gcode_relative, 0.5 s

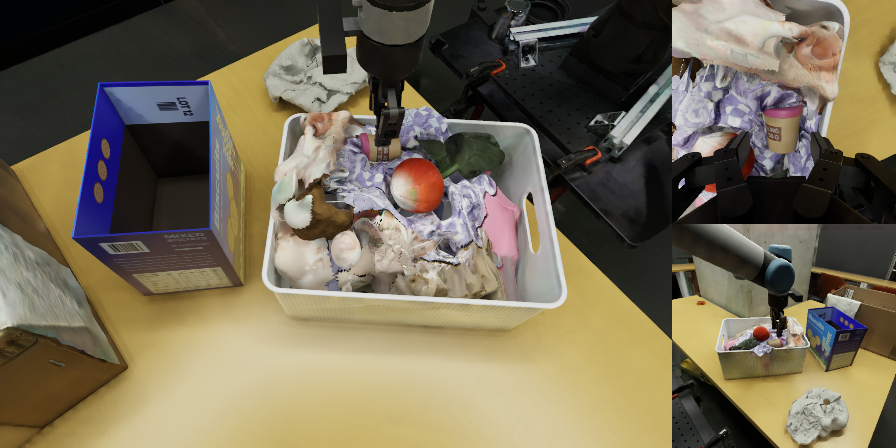R 582 -114 218, 0 0 -100, -61 -79 0, 56. Camera 893 143 686, -30 -34 -89, -74 67 -1

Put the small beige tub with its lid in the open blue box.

G91 G1 X-1.0 Y-0.2 Z-26.2 A0.0 B0.2 C-0.3 S56.0
